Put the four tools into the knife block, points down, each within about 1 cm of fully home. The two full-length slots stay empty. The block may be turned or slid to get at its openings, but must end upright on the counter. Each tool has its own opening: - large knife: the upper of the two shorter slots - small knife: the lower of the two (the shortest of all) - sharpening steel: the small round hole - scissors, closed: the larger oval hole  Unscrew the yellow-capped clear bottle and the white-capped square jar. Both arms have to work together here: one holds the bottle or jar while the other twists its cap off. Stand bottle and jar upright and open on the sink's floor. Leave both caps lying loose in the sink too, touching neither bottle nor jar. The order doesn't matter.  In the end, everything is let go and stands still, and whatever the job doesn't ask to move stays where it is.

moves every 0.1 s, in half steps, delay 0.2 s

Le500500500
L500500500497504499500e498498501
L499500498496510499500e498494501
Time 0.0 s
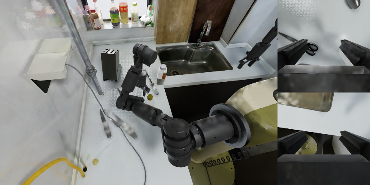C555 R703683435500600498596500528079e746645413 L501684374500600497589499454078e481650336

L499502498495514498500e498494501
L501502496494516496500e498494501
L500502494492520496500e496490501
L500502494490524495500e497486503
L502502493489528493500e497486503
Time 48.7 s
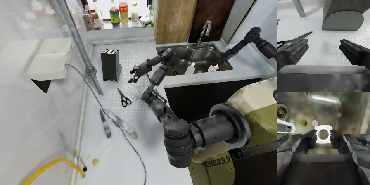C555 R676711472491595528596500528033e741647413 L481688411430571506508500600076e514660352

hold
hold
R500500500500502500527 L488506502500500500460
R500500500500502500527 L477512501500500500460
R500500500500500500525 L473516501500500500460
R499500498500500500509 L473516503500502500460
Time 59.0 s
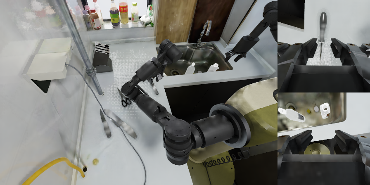C555 R673670440501599513600500497058e730622419 L529683398495599516407501462036e489637348

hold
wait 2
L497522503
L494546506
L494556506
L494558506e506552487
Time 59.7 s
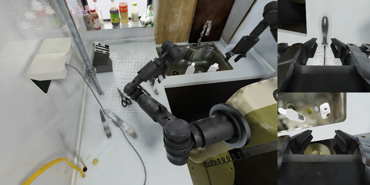C555 R673670440501599513600500497058e730622419 L531686398496599514405500468036e492640349

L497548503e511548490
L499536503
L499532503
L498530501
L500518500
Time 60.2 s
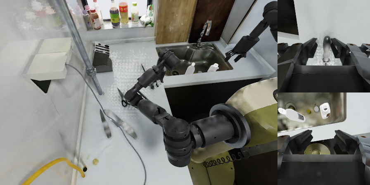C555 R673670440501599513600500497058e730622419 L530698399496599514405500468036e492649346

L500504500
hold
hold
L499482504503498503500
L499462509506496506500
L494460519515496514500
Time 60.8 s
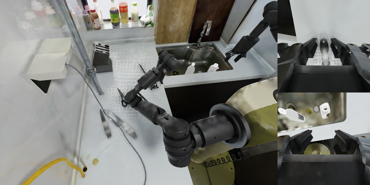C555 R673670440501599513600500497058e730622419 L530700399495599514405500468036e492651345

L490464527524496519500
L490470531527494523500e529516511
L490476533529494524500e538530512
L494486525524494519500
L496490520517496513500
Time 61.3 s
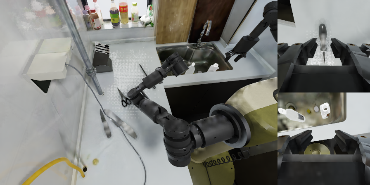C555 R673670440501599513600500497058e730622419 L527691406478592532408491462036e496650348

L498494511509498508500e518518502
Le515518501
hold
hold
hold
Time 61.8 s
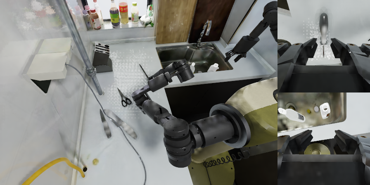C555 R673670440501599513600500497058e730622419 L527690409470586541410488459036e501654349

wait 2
L496514508500500500496
L491528516
L493530515e512538485
L493528511e520546485
L494526506
L496524506
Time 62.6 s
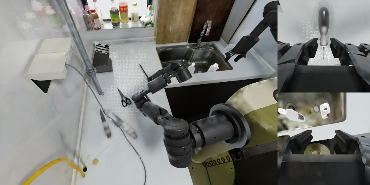C555 R673670440501599513600500497058e730622419 L525694412469586541410487459032e501658347

L496522506e514532487
L493522504e520538485
L498514501
hold
hold
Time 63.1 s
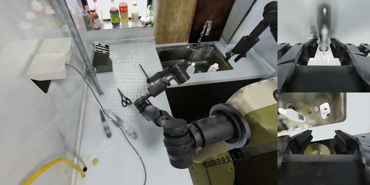C555 R673670440501599513600500497058e730622419 L524700413469586541410487459032e504666344

hold
L500500500500502500468
L500500500500502500468
L500500500500500500480
L500500500500500500482
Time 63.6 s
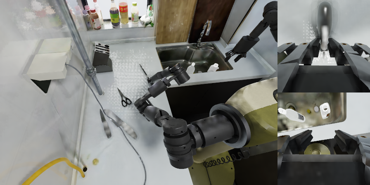C555 R673670440501599513600500497058e730622419 L524700414470586542409488459019e504666344

L500500500500500500482
L500500500500500500482
L503480501
L505462502
L506444504
L508430504e532472531
L508438504e532476527
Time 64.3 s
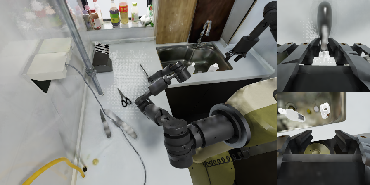C555 R673670440501599513600500497058e730622419 L524696413470586541410487459019e506664346

L508452504
L503474503
L501492502
hold
hold
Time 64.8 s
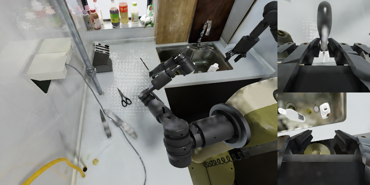C555 R673670440501599513600500497058e730622419 L526683414470586541410488459019e510658352

hold
hold
L491480516510486492490
L480462528518472485490
L474450536526464483490
L472444541530458481490
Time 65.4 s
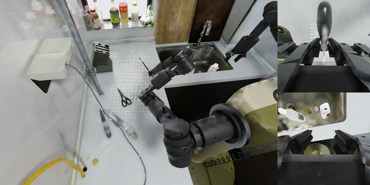C555 R673670440501599513600500497058e730622419 L524681416470585543412493452019e511657352

L469442540531460479490
L469440540530462477490
L469440538530462477490
L470438536533462478490
L469436532534464476490
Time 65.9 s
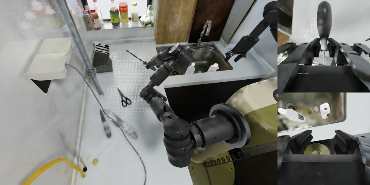C555 R673670440501599513600500497058e730622419 L516666427468578554438526426019e512654354

L466438531536466475490
L465438529536466475490
L465438529534466476490
L465438527536466475490
L464438525535468473490e496492501
